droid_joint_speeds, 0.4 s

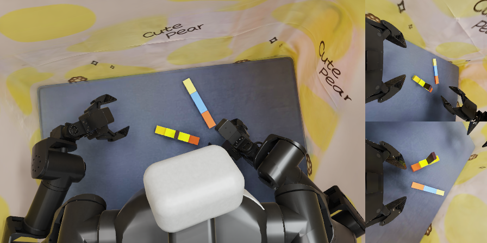R joints 22 -38 19 -153 -30 82 -6, 222 -119 77, 34 32 -88, 69 -72 1, 92. L joints 32 41 9 -143 -10 43 -60, 302 202 143, 31 -54 -78, -92 -37 -12, 92. Camera 172 6 1255, 8 0 -100, -5 -100 0

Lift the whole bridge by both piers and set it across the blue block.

[-0.18, -0.08, 0.20, 0.04, -0.02, 0.00, 0.02, 0.00, -0.14, 0.17, -0.26, 0.06, -0.07, -0.06, -0.04, 0.00]
